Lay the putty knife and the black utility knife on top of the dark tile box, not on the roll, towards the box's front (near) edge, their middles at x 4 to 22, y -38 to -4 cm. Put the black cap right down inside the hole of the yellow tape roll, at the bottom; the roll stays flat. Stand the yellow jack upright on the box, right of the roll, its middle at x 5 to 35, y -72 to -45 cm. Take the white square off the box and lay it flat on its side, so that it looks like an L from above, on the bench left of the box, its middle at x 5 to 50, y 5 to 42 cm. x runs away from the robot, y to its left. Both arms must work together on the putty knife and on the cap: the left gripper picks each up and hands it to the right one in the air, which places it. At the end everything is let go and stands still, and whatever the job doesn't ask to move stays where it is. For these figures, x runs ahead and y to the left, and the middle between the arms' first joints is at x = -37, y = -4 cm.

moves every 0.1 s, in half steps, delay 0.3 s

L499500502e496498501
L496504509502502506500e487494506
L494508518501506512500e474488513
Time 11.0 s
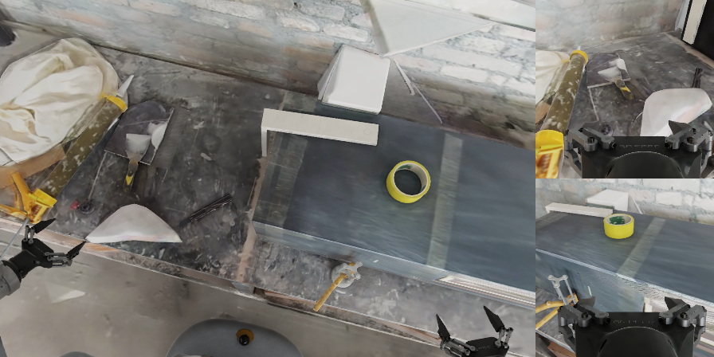C572 R602758265486557581599502516102e567723129 L377794319548558566581499442102e373765186

L493512527500510516500e461484523
L489512538502512522500e449476532
L485516545503514526500e439468537
L487518551502518531500e432460547
L489520559503522534500e428452556
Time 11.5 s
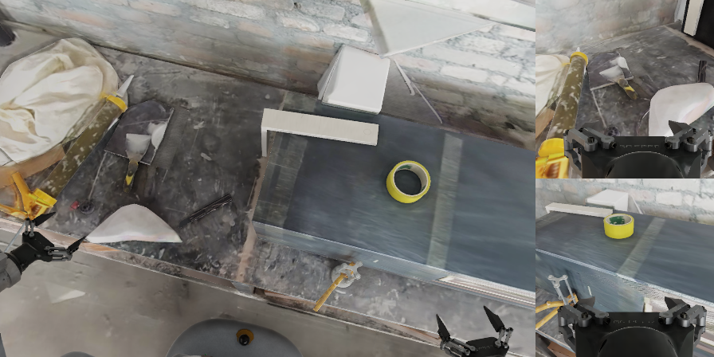C572 R602758265486557581599502516102e567723129 L376795324545561565578508438102e367762190

L493518566506526538500e426444565
L496518569506528540500e426436573
L501518572507532542500e430426581
L507516575510536545500e435418592
L511518574510538545500e443410598
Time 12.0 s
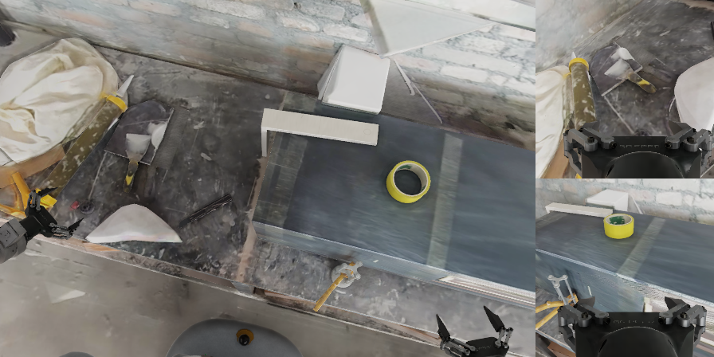C572 R602758265486557581599502516102e567723129 L373798339537570561559533426102e350751204

L521518571510542545500e454404605
L527520569512546544500e466400615
L536522565512550544500e480396619
L540526556509552543500e496394623
L544524548507554542500e513392625
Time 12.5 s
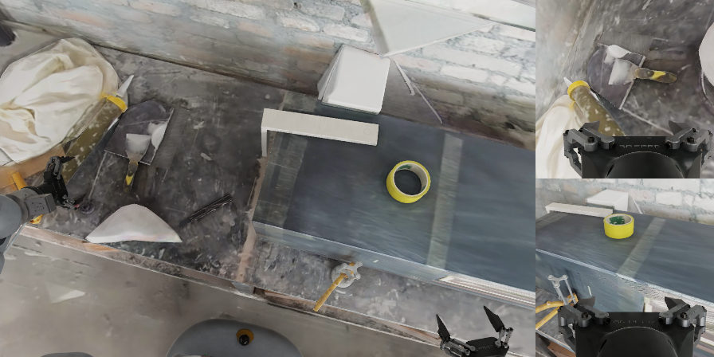C572 R602758265486557581599502516102e567723129 L378801359528577558513557419102e336729229

L545528538506554540500e529394625
L550528532506556538500e544400621
L541528520502558537500e559404615
L539528514499558535500e573410611
L533530506497556534500e585416604
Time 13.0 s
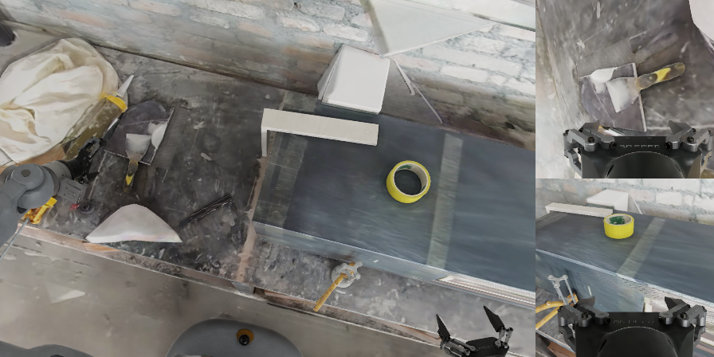C572 R602758265486557581599502516102e567723129 L392806372526581552454558433102e338702260

L526528497494554533500e594424595
L519524495494550531500e601432585
L514520492491548529500e607440575
L510514489489546530500e608450564
L502508491489540528500e606458555
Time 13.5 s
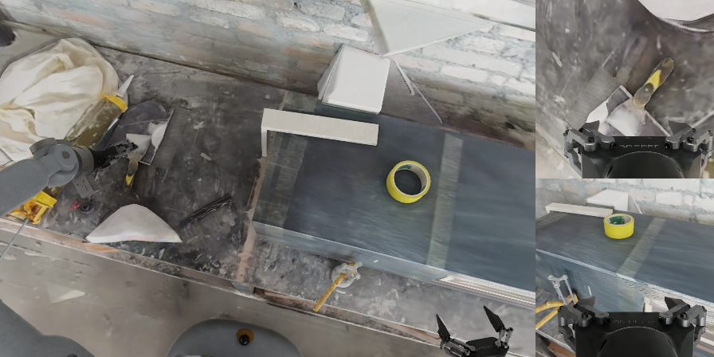C572 R602758265486557581599502516102e567723129 L403812374525589537413537468102e358680286

L500504492490536525500e603466545
L496500493490532523500e597472536
L497496495489528522500e590478528
L494492500493524519500e580484520
L494492502494520516500e566488516
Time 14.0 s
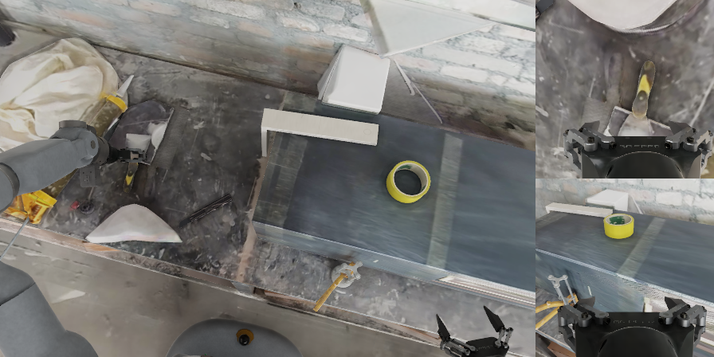C572 R602758265486557581599502516102e567723129 L406815370514597521401514501102e384668301

L494494500493516514500e553492511
L498494501496512509500e539496508
L496496501498506507500e524496504
L496498501e509498502
hold
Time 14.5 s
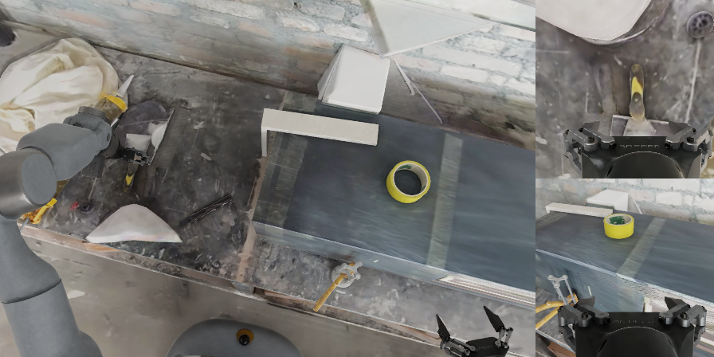C572 R602758265486557581599502516102e567723129 L406813369504599512402501519102e402665305

hold
hold
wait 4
L493530498500498500460
L488558493500496500460
L489552489499496498460
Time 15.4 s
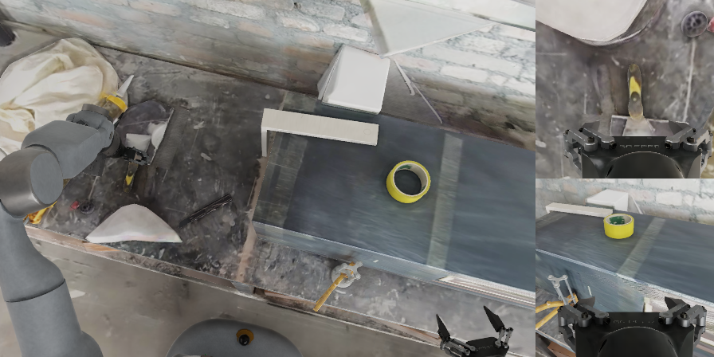C572 R602758265486557581599502516102e567723129 L406813370502599511402499521102e404665306

L495532497499498498475
L502526508502498499487
L502526506502498499494
L501520502
L501508504500500500460
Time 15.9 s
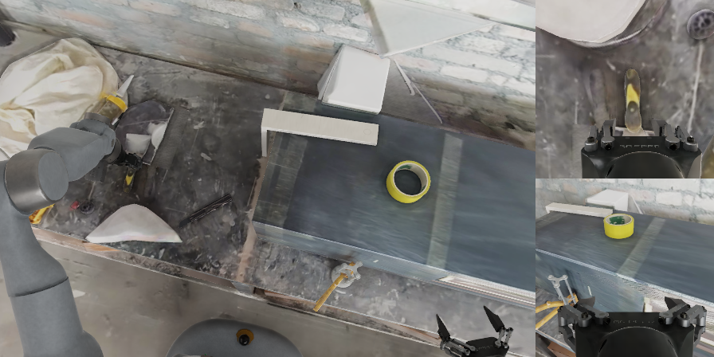C572 R602758265486557581599502516102e567723129 L404822369502599511402499519052e403671309

L501502502500500500460
L501500502500500500462
L501500502500500500475
L501500502500500500475
L502500499499500498475
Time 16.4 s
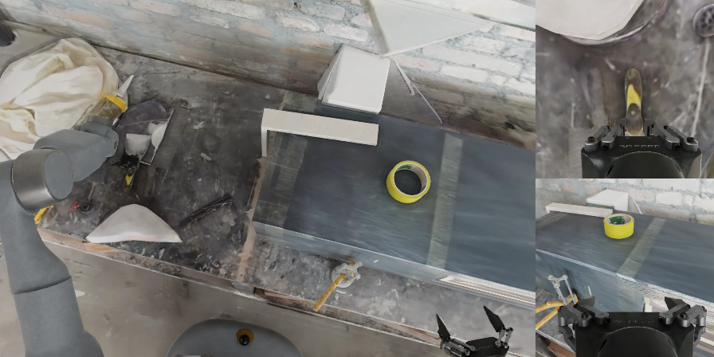C572 R602758265486557581599502516102e567723129 L404826369501599511402499519026e404674310

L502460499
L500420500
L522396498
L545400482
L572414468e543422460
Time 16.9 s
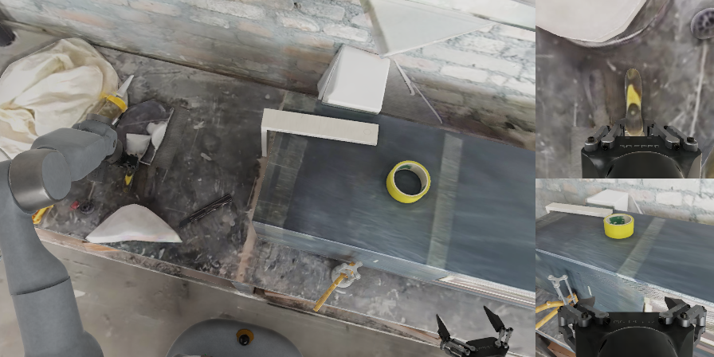C572 R602758265486557581599502516102e567723129 L404821369502599511402500519026e404671309

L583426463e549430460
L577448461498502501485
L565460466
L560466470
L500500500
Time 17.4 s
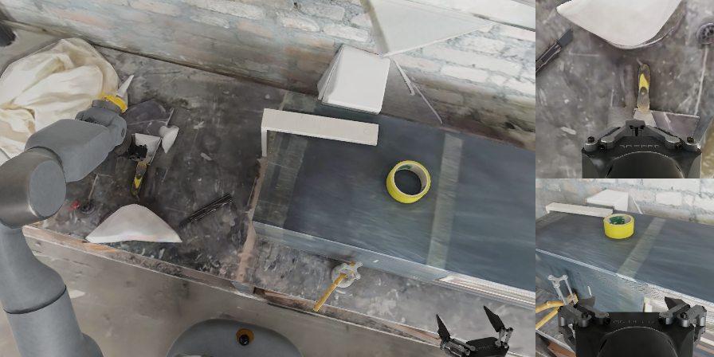C572 R602758265486557581599502516102e567723129 L418799365502599512402500519000e410653299

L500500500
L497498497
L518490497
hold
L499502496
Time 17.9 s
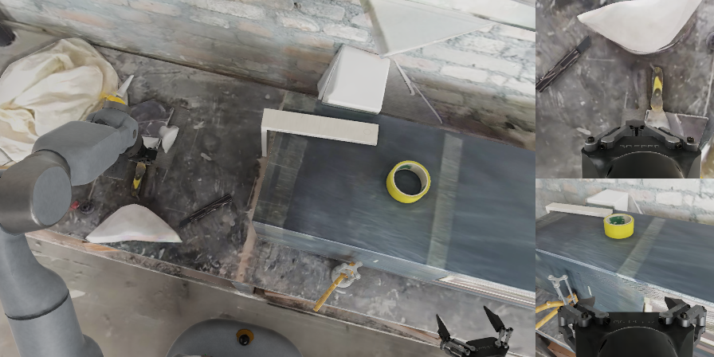C572 R602758265486557581599502516102e567723129 L425794362502599511402499519000e414649297

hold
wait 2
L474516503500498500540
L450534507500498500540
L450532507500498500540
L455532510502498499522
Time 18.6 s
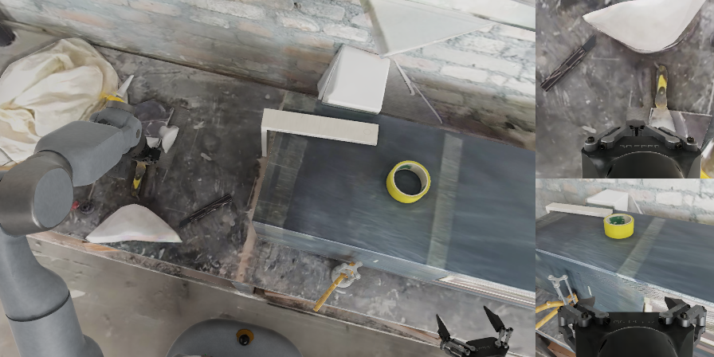C572 R602758265486557581599502516102e567723129 L426794362502599511402500519003e414649296

L452538513502498499509
L454536506
L472544510
L479556514
L483552507
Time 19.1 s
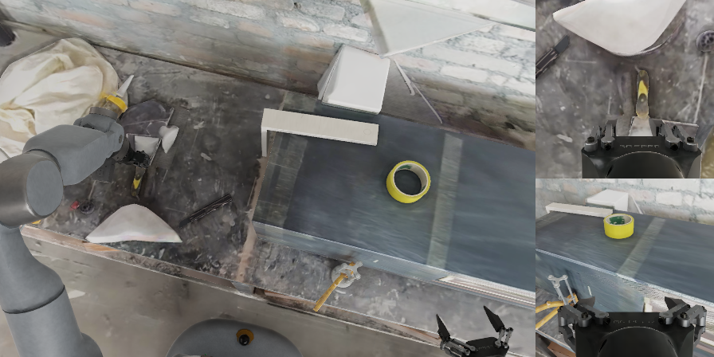C572 R602758265486557581599502516102e567723129 L414804363502599511402500518047e409655301

L495550512
L505560517
L502548508
L502530508
L504522514
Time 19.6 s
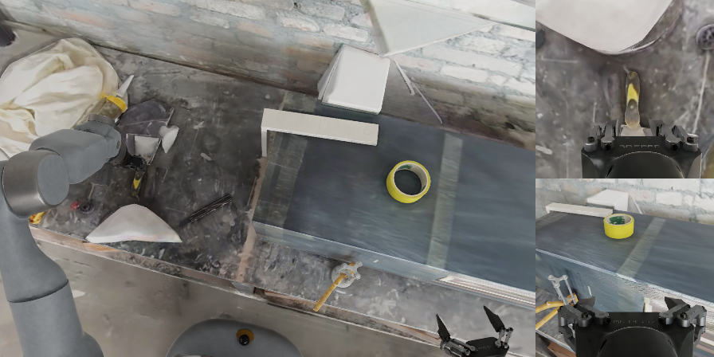C572 R602758265486557581599502516102e567723129 L409817364501599511402499517047e407664306

L504524507
L502520508
L502508508502500499460
L502502506502500499460
L503498505500500500463
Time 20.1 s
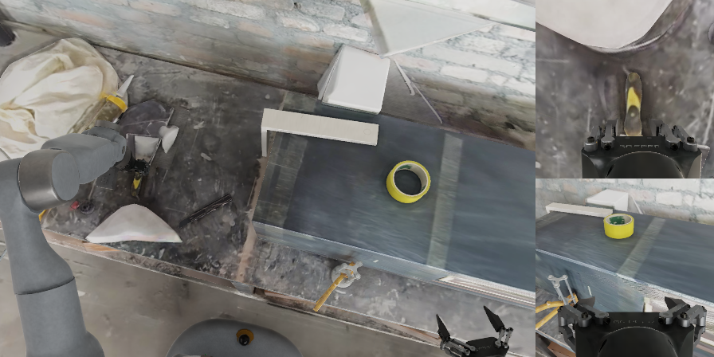C572 R602758265486557581599502516102e567723129 L409825365501599511402499518047e408671310

L503498503500500500475
L503498505502500499475
L503498505502500499475
L502458501
L502418501
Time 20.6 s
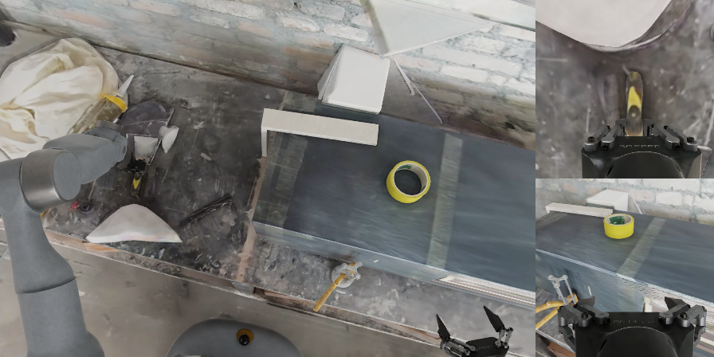C572 R602758265486557581599502516102e567723129 L409826366501599511402499517026e408671310

L523396500
L546400486
L572414475
L583424470
L594434465
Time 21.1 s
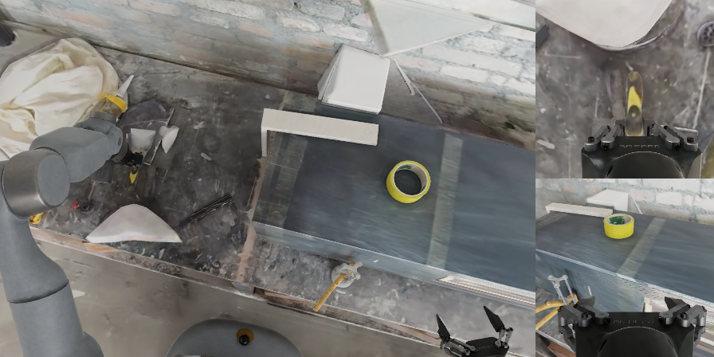C572 R602758265486557581599502516102e567723129 L412810365501599512401499517026e408661304

L594438465
L583450470498498499490e505468472
L570458475498496499490e487480481
L559466480498494499490
L563466481493484496490
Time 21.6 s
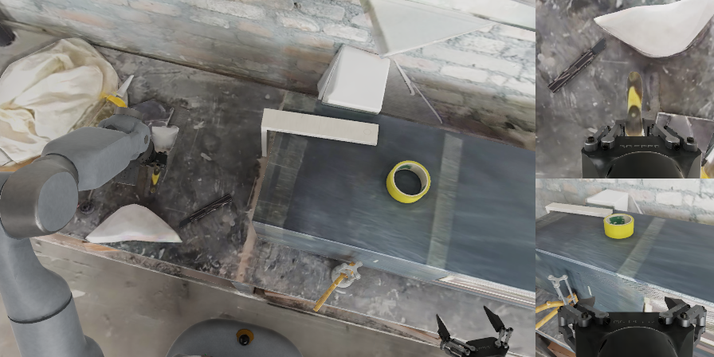C572 R602758265486557581599502516102e567723129 L433793358501599511401499516026e417646295

L563464481490472492490e498494494
L541472497495482495490e469504502
L545472496494482493490
L557470487490472492490
L544476494495482495490e486506504
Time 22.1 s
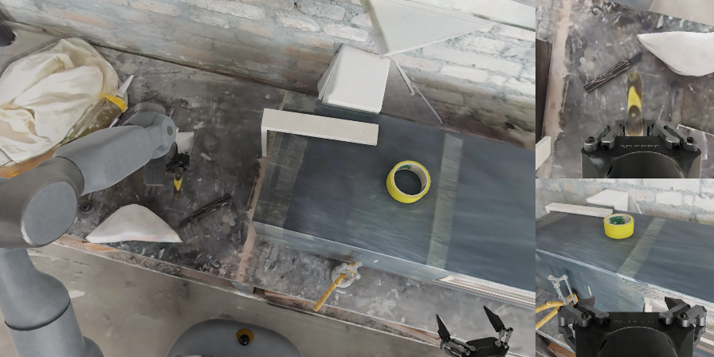C572 R602758265486557581599502516102e567723129 L447785352503600505400503502026e417643292

L541472499495482497490e469510508
L555470488490470492490
L548474495494482493490
L539474498495482495490e484510508
L553468490490472494490e478514512
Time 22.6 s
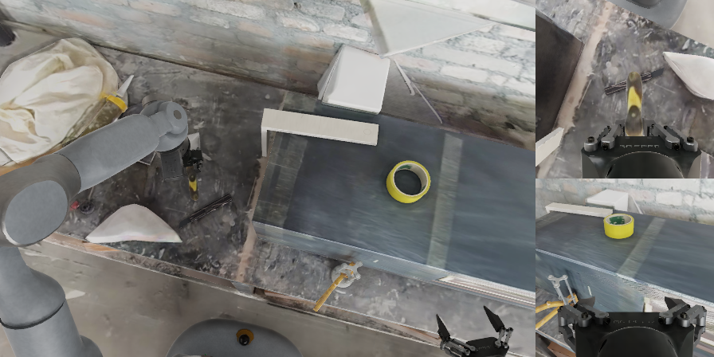C572 R602758265486557581599502516102e567723129 L458779348507600498402506480026e414644292

L548476493492480494490
L546474494494480493490
L553470488490470494490
L544474494495482495490e492510508
L543474499495482495490e484512510
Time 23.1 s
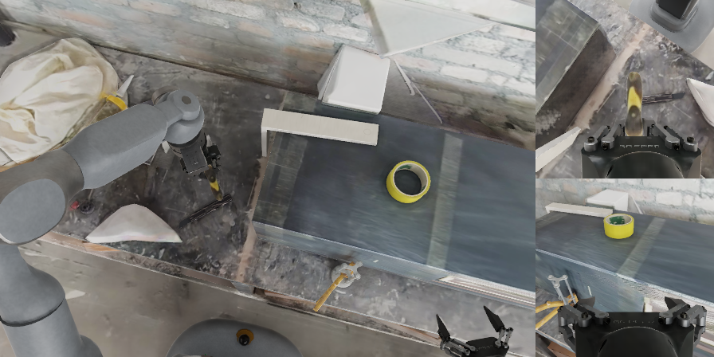C572 R602758265486557581599502516102e567723129 L469773345513599492409508460026e412646294

L553470488488470493490
L545474492492480494490
L543474497495480495490
L553468490490472494490
L544474493495482495490e492510508
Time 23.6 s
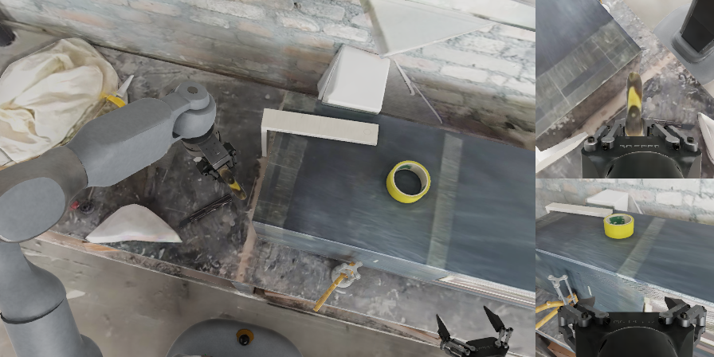C572 R602758265486557581599502516102e567723129 L481767341520597486420508440026e412647295

L540474496495480495490e486512510
L555468488488470493490
L544472493492482494490
L542472495494480493490
L553466490490470492490
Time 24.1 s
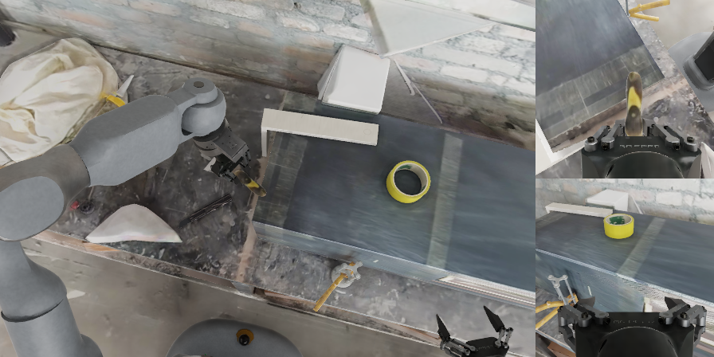C572 R602758265486557581599502516102e567723129 L491761339527595484435505424026e412648296

L567454488487466491490
L568452490488466493490e497506505
L539470498495480495490e491508506
L517486502499496496490
L501498504
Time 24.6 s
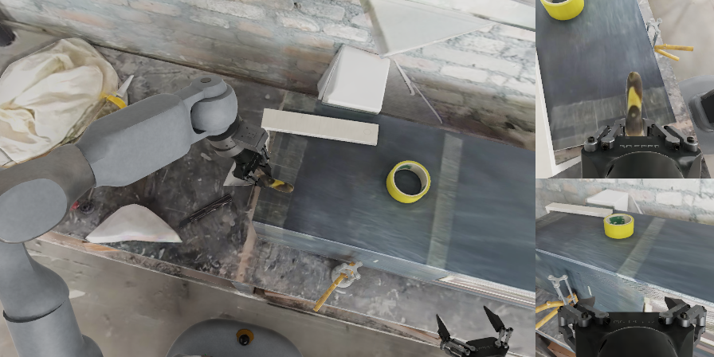C572 R602758265486557581599502516102e567723129 L504753335536591482456499410026e413648296

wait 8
R497500505e505500503
R490496517502494501500e517502510
R475492538503488505500e535504522
R465486555506482507500e552504534
R452484569506478507500e566504547
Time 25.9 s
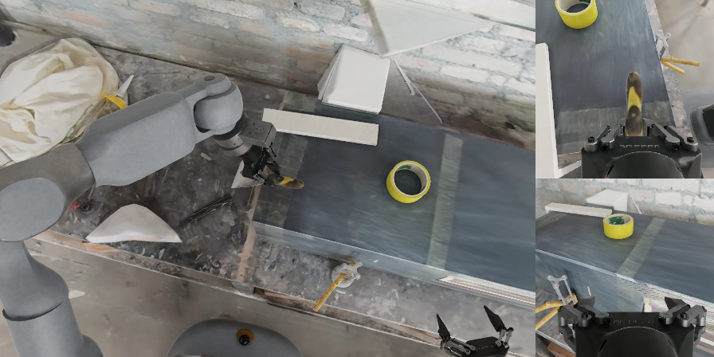C572 R602757266485556581599502516102e568723130 L508750335539590482461499408026e413649296

R441478580506474507500e578502560
R429474589506468507500e588496574
R421470591504464507500e594488589
R410466590502462506500e593478600
R403464588501462504500e589466611
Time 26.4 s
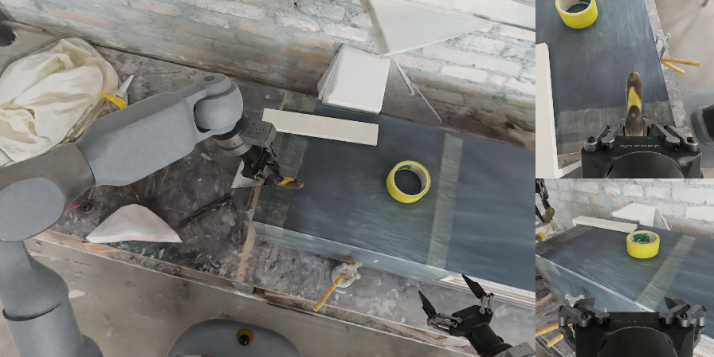C572 R590753282467551579594506535102e583723140 L508750335539590482461499408026e413649296

R396464584501460502500e582454621
R394466578498460499500e574440629
R394466569494462493500e561426635
R396468561491464490500e544412635
R398476552491464488500e528404635
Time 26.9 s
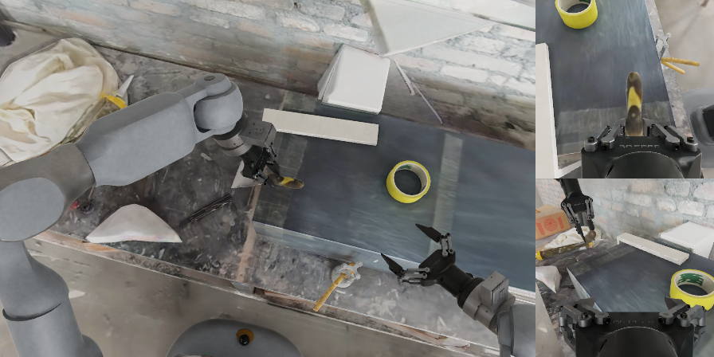C572 R566745303440549564577510564102e604715167 L508750335539590482461499408026e413649296

R408478545490468484500e509390628
R417480539490472480500e491384620
R426484534492476477500e475382610
R438488531491480475500e460382600
R449490528491484473500e447386589
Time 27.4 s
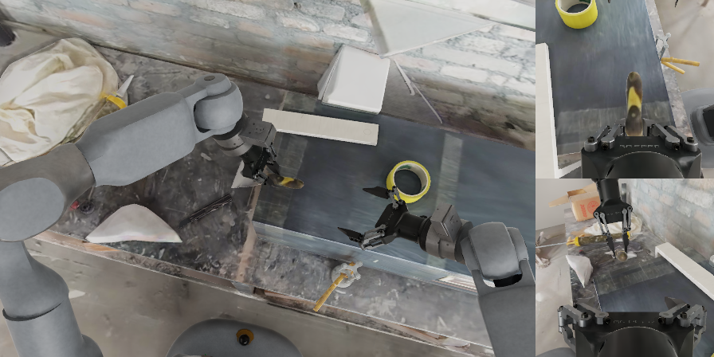C572 R541738316430559540555510583102e612692199 L508750335539590482461499408026e413649296

R459490525493486473500e438392577
R467490523493488475500e432400562
R475490521496492476500e430412550
R483490521498496478500e434424538
R488492518499496480500e439438529
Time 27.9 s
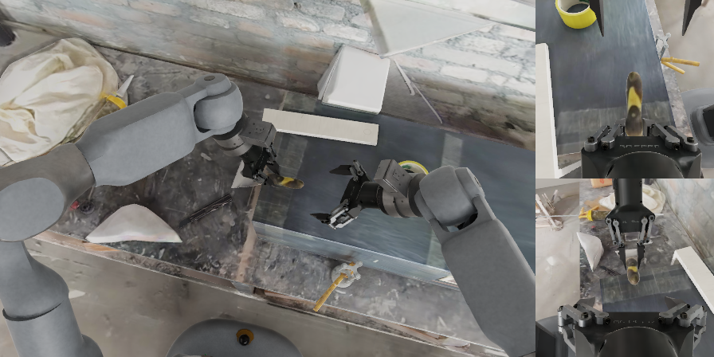C572 R526735323439575523542507590102e601664222 L508750335539590482461499408026e413649296

R493494514500498484500e448452522
R495494512499498488500e460466515
R498496509500500492500e475480509
R501496504e490492503
hold
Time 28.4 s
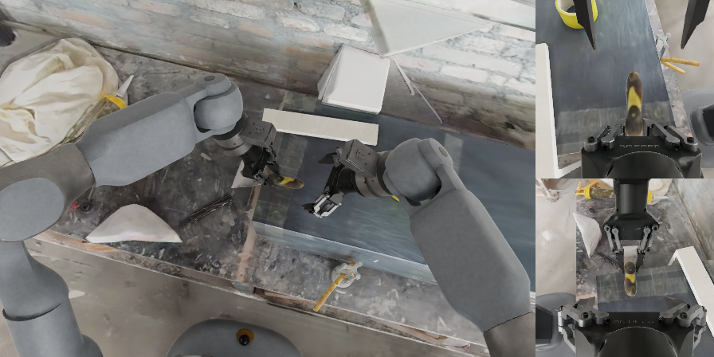C572 R522733327451585519540502592102e587648230 L508750335539590482461499408026e413649296

hold
hold
hold
R488520503500498500460
R479534506500498500460
R474536503498498501460
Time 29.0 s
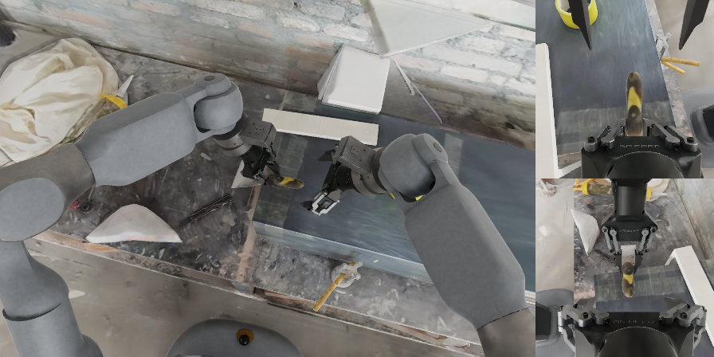C572 R522733327453586519540501592102e584646232 L508750335539590482461499408026e413649296

R478528502499498502472e480490518
R483524505501498502484e477486516
R492524502499500498493
R490516503
R490514501
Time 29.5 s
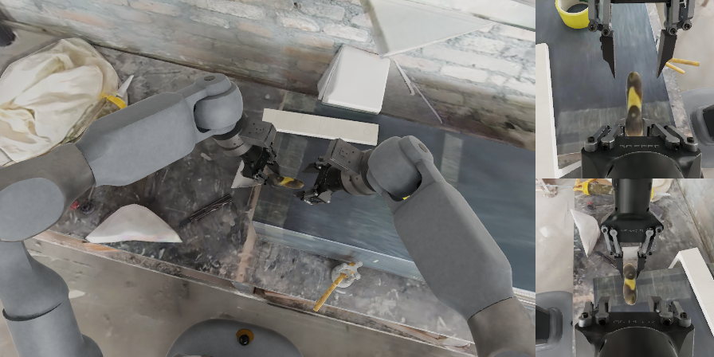C572 R518739329452586519539501592051e582646235 L508750335539590482461499408026e413649296

R492512500
R492512502
R492508502e484490508
R492508502e482490509
R497508503
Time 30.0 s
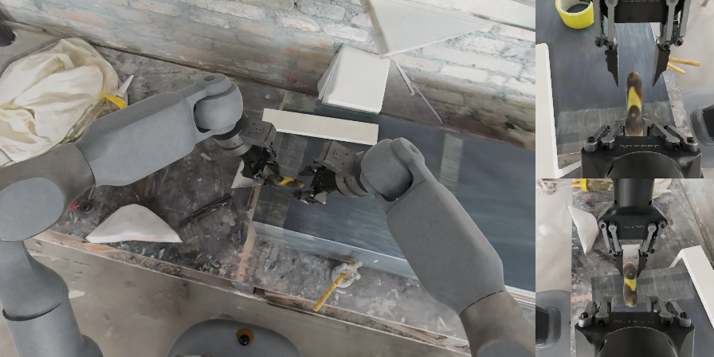C572 R516743329453586519539501592047e580645237 L508750335539590482461499408026e413649296

R496508501
R496506499500498500460
R496502499500498500460
R498502501500500500464
R496502499498500501478
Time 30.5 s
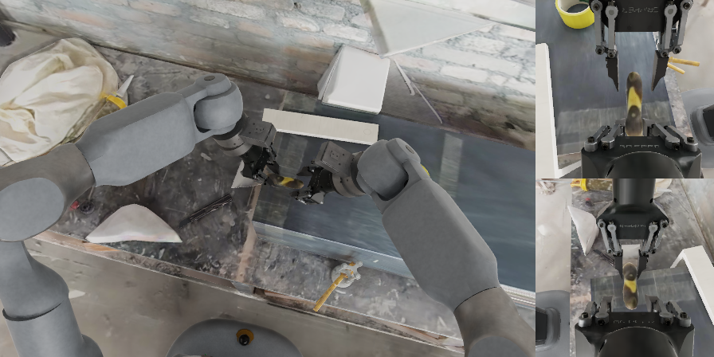C572 R515744330453586519539501592041e578644239 L508750335539590482461499408026e413649296

R496500499498500501478
R495500497499500502478
R497502497
R497502497
R495502497
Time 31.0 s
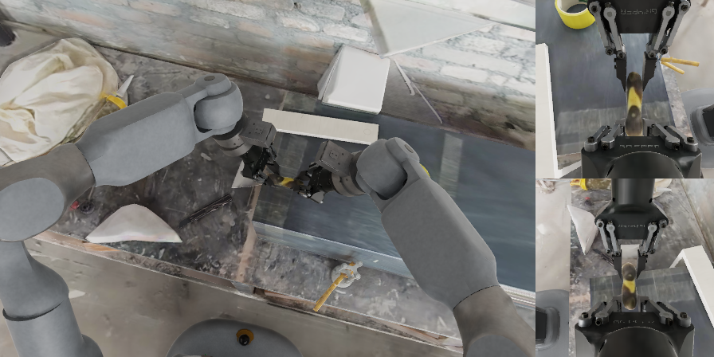C572 R515744330453586519539501592022e578644239 L508750335539590482461499408026e413649296

R495502497
R495502497
R495502497
R495502497
R497500497
R497500497
R497500497
R497500497 L500500500500500500531
R497500497 L500500500500500500531
L500500500500500500527
R502498506 L499500498500500500510
R503498505
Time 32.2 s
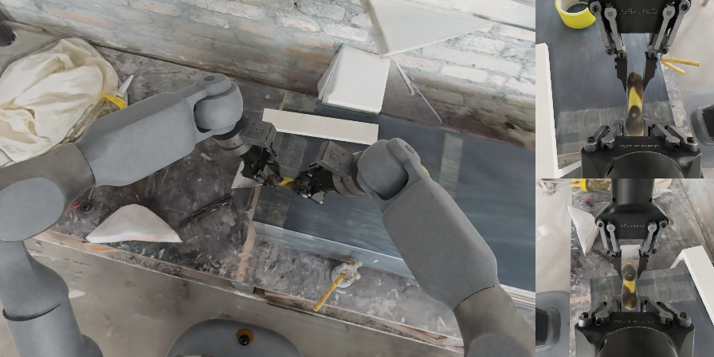C572 R515745329452586518539502592022e578645239 L508750335539590482461499408037e413649296

R503498505
R503498505 L499502496
R503498505 L499502496
R503498505 L482474503
R503498505 L465446509
L458428520
L460428521
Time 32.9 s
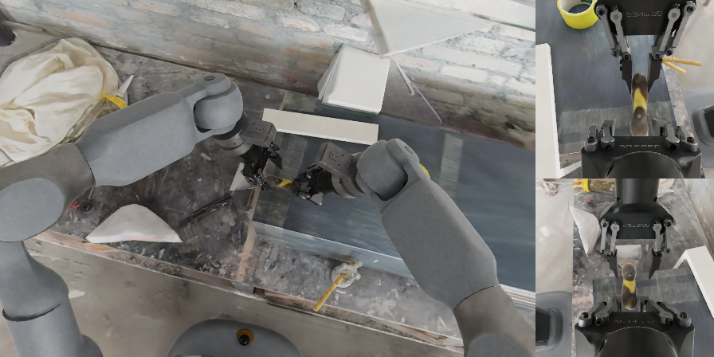C572 R515745329452586518539502592022e578645239 L507749335539590483461499408055e412648296

L460430521
L460430521
L475458515
L492484510
hold
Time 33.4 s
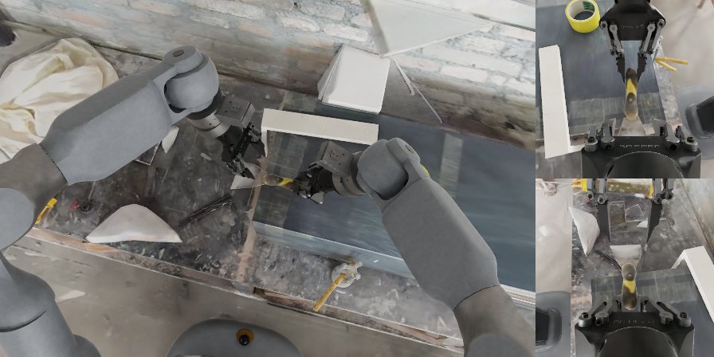C572 R515744330452586518539502592022e578645239 L497733338539590482461498408055e406644291

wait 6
R511502503502502501490e509504494
R542508510509506510490e534518479
R584518513514514521490e564538454
R619530510518522530490e588558433
R631542500520528536490e596576417
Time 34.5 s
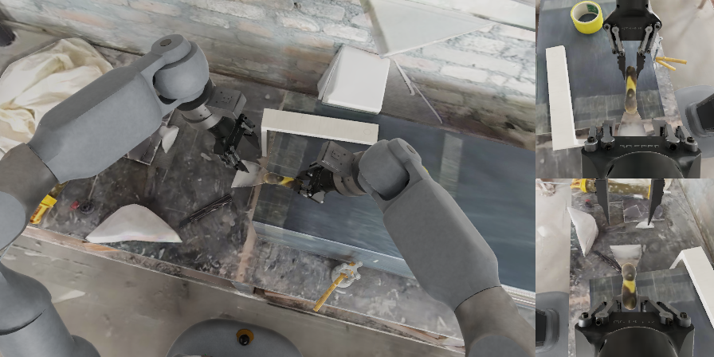C572 R516744331451585521539500592022e581646237 L495729340539590483461499408055e404643289

R626554485520530538490e591590407
R611558473520530538490e579594407
R586556465518528537490e562590413
R559548464514524529490e543576429
R532532473507514519490e523548455
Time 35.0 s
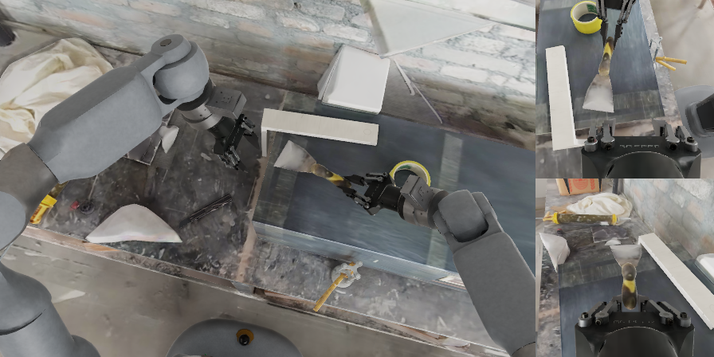C572 R545752332437562547557496582022e600661221 L495729340539590483461499408055e404643289

R509512485503504510490e509520481
hold
hold
hold
hold
